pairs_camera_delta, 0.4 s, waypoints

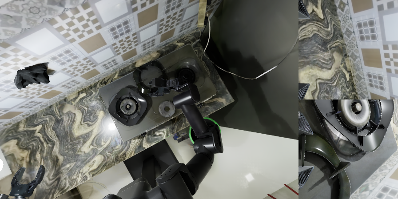R 4 -68 959, -63 6 77, 3 -99 10, 56. L -663 371 837, -8 -74 67, 99 -11 -2, 103. Camera 1146, -1 -10 -100

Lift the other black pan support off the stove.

R: position x=-1 y=+0 z=+0 rotation rx=-0.1 ry=-0.6 rz=+0.5 grip=+24
